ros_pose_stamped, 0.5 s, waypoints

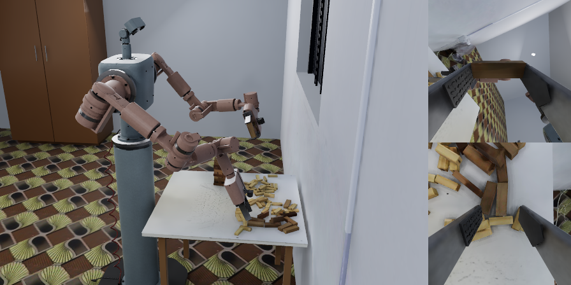R 542 -203 55, 41 0 -91, -3 -100 -1, 56. L 540 -14 363, -2 -100 1, -36 1 93, 68. Camera 562 -1776 946, -10 93 -34, 99 10 0
right_pose: {position: {x: 0.5419, y: -0.2032, z: 0.0546}, orientation: {x: -0.978, y: 0.014, z: -0.208, w: 0.002}}
right_gripper: {position: 0.0560}
left_pose: {position: {x: 0.5402, y: -0.0136, z: 0.3634}, orientation: {x: 0.692, y: -0.138, z: 0.122, w: 0.698}}
left_gripper: {position: 0.0681}

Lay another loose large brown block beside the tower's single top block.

right_pose: {position: {x: 0.5428, y: -0.2044, z: 0.0544}, orientation: {x: -0.978, y: 0.011, z: -0.210, w: -0.001}}
right_gripper: {position: 0.0548}
left_pose: {position: {x: 0.5163, y: -0.0186, z: 0.3519}, orientation: {x: 0.710, y: -0.198, z: 0.118, w: 0.665}}
left_gripper: {position: 0.0566}
